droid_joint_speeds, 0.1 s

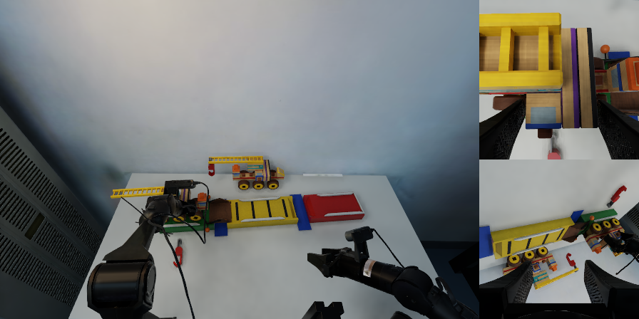R joints 36 40 -28 16 31 13, 166 -124 212, 53 60 -60, -40 80 45, 54. L joints 4 87 -52 -4 29 3, 367 311 125, 50 4 -86, 6 -100 -1, 78. Camera -112 80 872, 70 2 -72, 1 -100 -1

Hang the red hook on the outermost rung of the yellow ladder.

[0.00, 0.00, 0.00, 0.00, 0.00, 0.00, 0.46, 0.01, -0.25, -0.15, 0.03, 0.40, -0.02, 0.21]
